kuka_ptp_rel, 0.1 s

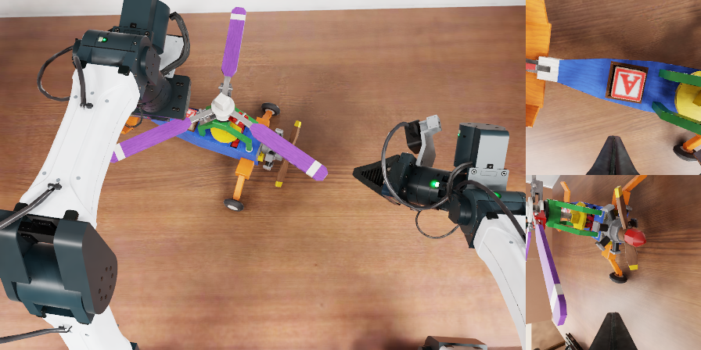R joints -5 75 42 -23 -52 26, 301 -140 173, 42 76 -49, 0 -54 -84, 0. L joints -11 111 104 -68 0 0, 422 172 185, 26 -4 -97, -18 -98 0, 0. Camera 24 20 904, 36 0 -93, -3 -100 -1

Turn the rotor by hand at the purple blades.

L: PTP_REL {A1 -0.54, A2 -2.54, A3 -3.22, A4 0.84, A5 0.09, A6 -0.06}
